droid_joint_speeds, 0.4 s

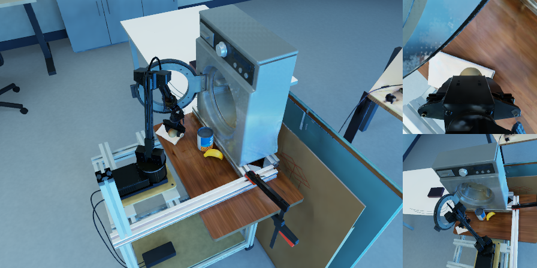R joints 51 20 46 42 18 -31, 154 218 30, 1 27 -96, 70 -69 -19, 37. Camera -124 -689 934, 29 65 -70, 91 -42 -1

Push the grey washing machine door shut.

[-0.01, 0.00, -0.01, 0.02, 0.02, -0.01, 0.00]
